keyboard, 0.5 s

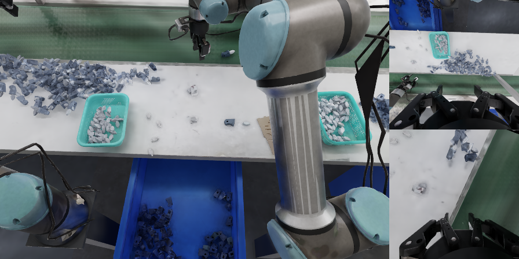R 13 690 780, 0 100 -1, -38 1 92, 59. L -451 325 504, 0 88 47, -100 -1 2, 88. Camera 750, -1 86 51, 100 1 0

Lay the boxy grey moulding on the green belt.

R> a9 f5 s98 e10 x1
